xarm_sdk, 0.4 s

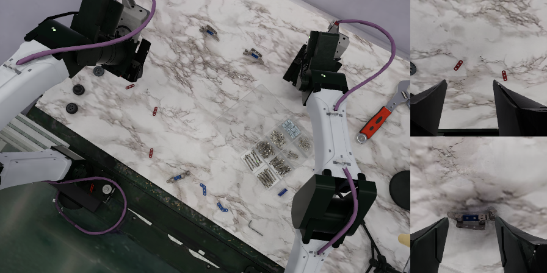R 557 -91 34, 60 0 -80, 0 -100 0, 58. L 307 313 125, 46 1 -89, 2 -100 0, 57. Camera 149 -12 770, 15 10 -98, 52 -85 -1
right.set_servo_cartesian([556.8, -90.9, 34.1, 179.9, -37.1, 0.0])
right.set_gripper_position(563)
left.set_servo_cartesian([306.6, 313.0, 125.0, 179.9, -27.5, 1.2])
left.set_gripper_position(561)

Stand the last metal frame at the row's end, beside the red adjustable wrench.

right.set_servo_cartesian([554.5, -88.5, 65.8, 179.8, -37.0, 1.5])
right.set_gripper_position(569)
left.set_servo_cartesian([306.3, 313.1, 124.9, 179.9, -27.5, 1.2])
left.set_gripper_position(566)
